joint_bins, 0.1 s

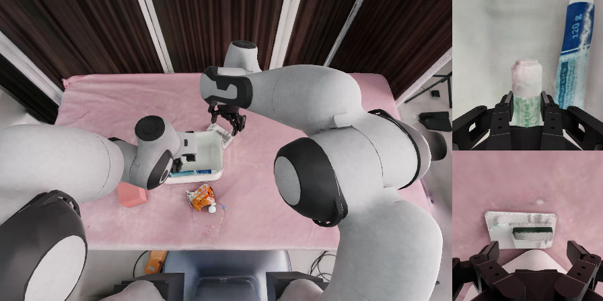R joints 4 40 15 -96 8 122 3, 584 -13 62, -28 21 -94, -60 -80 0, 85. L joints -15 14 3 -148 9 170 21, 468 151 51, 16 1 -99, -99 -6 -16, 31. Camera 146 -40 862, 40 2 -92, -1 -100 -3

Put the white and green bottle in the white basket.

128 128 128 128 128 128 128 255 128 132 129 129 128 131 128 0
